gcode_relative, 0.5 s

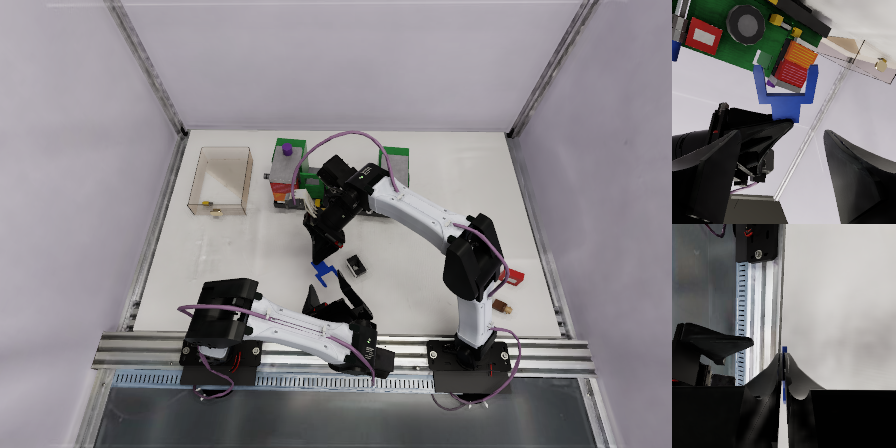R 182 70 182, -44 68 -59, 83 5 -55, 3. L 119 42 167, 86 10 -50, -34 84 -42, 70. Camera -173 12 956, 50 1 -87, 2 -100 -1

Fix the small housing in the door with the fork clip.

T1 G91 G1 X24.0 Y-24.2 Z16.0 A-1.4 B-1.5 C-5.8 S0.0
T2 G91 G1 X-0.2 Y0.3 Z-0.5 A-0.1 B0.1 C0.2 S70.5
